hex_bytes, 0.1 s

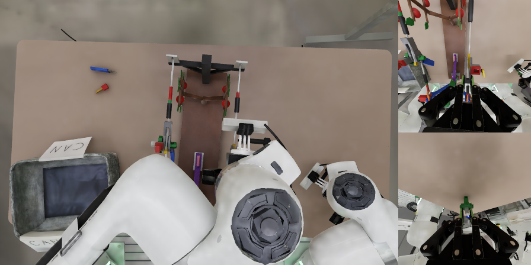R 410 790 -192, 41 87 -28, 56 0 83, 22. L 62 597 -79, 1 100 1, 100 -1 -8, 17. Camera 852, -2 100 2, 100 2 0

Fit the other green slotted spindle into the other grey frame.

8008008007FA8067FFFF8800800800800800800FFF
